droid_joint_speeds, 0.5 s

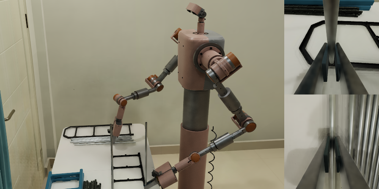R joints 130 -90 -128 -51 16 72 31, 513 -164 17, 26 0 -97, -1 -100 -1, 7. L joints -51 -102 90 -100 41 1 -32, 353 404 54, 87 4 -50, 5 -100 1, 8. Camera 523 1774 1061, -10 -93 -34, -99 11 0

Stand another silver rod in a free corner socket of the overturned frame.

[-0.06, 0.06, 0.00, -0.28, -0.01, 0.10, 0.02, 1.00, 0.04, 0.00, 0.01, -0.03, 0.00, 0.00, -0.01, 0.61]
